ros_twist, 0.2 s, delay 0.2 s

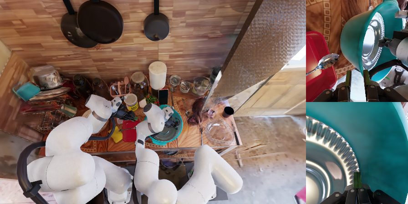R 314 -136 86, -12 -57 -81, -17 -79 59, 0. L 355 157 201, -7 -68 -73, -8 -73 68, 25. Camera -91 28 1210, 49 0 -87, -5 -100 -2

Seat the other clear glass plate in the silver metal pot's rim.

right_twist: {linear: {x: 0.027, y: -0.001, z: -0.002}, angular: {x: 0.00, y: 0.01, z: 0.27}}
right_gripper: {position: 0.000}
left_twist: {linear: {x: 0.000, y: 0.000, z: 0.000}, angular: {x: 0.00, y: 0.00, z: 0.00}}
left_gripper: {position: 0.025}
